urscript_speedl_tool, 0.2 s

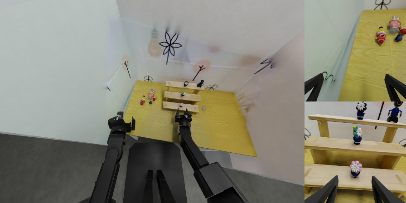R 222 578 264, 14 13 98, 99 -8 -13, 55. L -180 526 182, -10 56 82, 99 15 2, 99. Base. Camera 676, 0 86 50, 100 0 0

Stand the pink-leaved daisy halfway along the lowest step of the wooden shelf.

speedl(in_tool([0.108, 0.000, -0.093, -0.03, -0.02, -0.01]), a=5) # right
rq_move(113) # right
speedl(in_tool([0.000, 0.000, 0.000, 0.00, 0.00, 0.00]), a=5) # left
rq_move(3) # left
set_base([0.000, 0.000, 0.00])
